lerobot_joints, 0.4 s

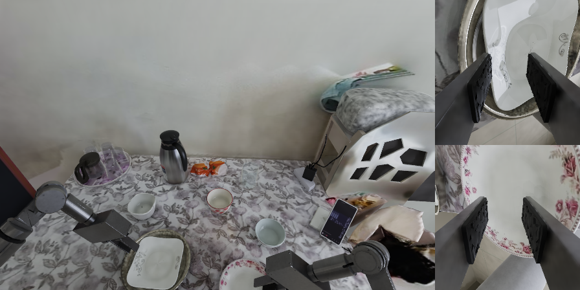R joints 104 -79 -97 -106 52 99 37, 301 -138 68, 10 63 -77, -20 -75 -64, 30. L joints -104 -66 119 -113 -56 95 -35, 410 297 80, -6 -50 -86, -13 -85 51, 30. Torso joints 257. Base. Camera 56 1 798, 79 0 -61, 0 -100 0
{"right_j1.pos": 103.7, "right_j2.pos": -78.8, "right_j3.pos": -97.3, "right_j4.pos": -105.7, "right_j5.pos": 51.7, "right_j6.pos": 99.3, "right_j7.pos": 37.1, "right_grip.pos": 32, "left_j1.pos": -104.5, "left_j2.pos": -65.7, "left_j3.pos": 118.6, "left_j4.pos": -113.0, "left_j5.pos": -56.5, "left_j6.pos": 94.8, "left_j7.pos": -34.8, "left_grip.pos": 32, "t1.pos": 257.0, "forward.pos": 0.0, "left.pos": 0.0, "turn_left.pos": 0.0}

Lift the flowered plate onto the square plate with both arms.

{"right_j1.pos": 97.3, "right_j2.pos": -75.1, "right_j3.pos": -90.5, "right_j4.pos": -110.7, "right_j5.pos": 53.0, "right_j6.pos": 101.2, "right_j7.pos": 32.3, "right_grip.pos": 32, "left_j1.pos": -104.5, "left_j2.pos": -65.7, "left_j3.pos": 118.6, "left_j4.pos": -113.0, "left_j5.pos": -56.5, "left_j6.pos": 94.8, "left_j7.pos": -34.8, "left_grip.pos": 32, "t1.pos": 257.0, "forward.pos": 0.0, "left.pos": 0.0, "turn_left.pos": -0.2}
